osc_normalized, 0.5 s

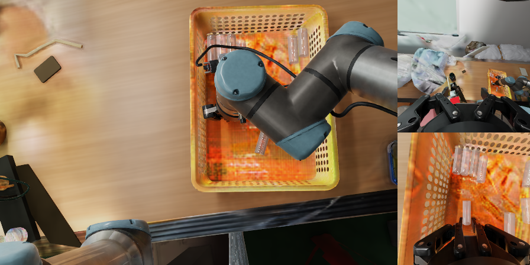R 397 141 19, 0 8 -100, 1 -100 -8, 28. L 258 619 707, 47 -4 -88, 0 -100 4, 88. Camera 220 114 906, 17 12 -98, -14 -98 -15

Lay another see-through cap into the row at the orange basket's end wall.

[-0.001, -0.010, 0.145, 0.000, 0.000, 0.000, 1.00, 0.000, 0.000, 0.000, 0.000, 0.000, 0.000, -1.00]
